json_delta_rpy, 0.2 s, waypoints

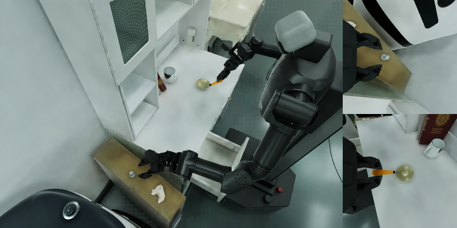R 361 -196 117, 29 27 -92, -35 -86 -36, 20. L 512 544 -9, 66 40 -64, 53 -85 1, 49. Camera 160 805 1118, 28 -50 -82, -87 -49 0

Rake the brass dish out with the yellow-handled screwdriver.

{"right": {"position": {"x": -7.0, "y": 5.0, "z": -2.1}, "rotation": {"roll": 0.3, "pitch": 0.8, "yaw": 0.8}, "grip": 0.00}, "left": {"position": {"x": -0.2, "y": 0.6, "z": 0.2}, "grip": 0.54}}
